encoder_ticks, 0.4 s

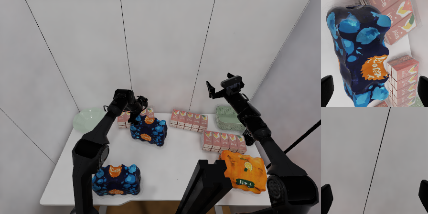R joints 3 88 -78 -60 -16 43, 489 -230 454, 95 30 5, 27 -93 26, 99. L joints -17 113 -113 -9 68 -83, 468 133 232, 34 -25 -90, 85 -33 41, 99. Camera -115 51 891, 70 -2 -72, 0 -100 3
2081,3044,1158,1368,1868,2540,99,1856,3337,763,1948,2820,1106,99

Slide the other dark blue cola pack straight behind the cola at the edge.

2010,2831,1285,1514,2154,2457,100,1834,3437,704,1927,2834,1042,99
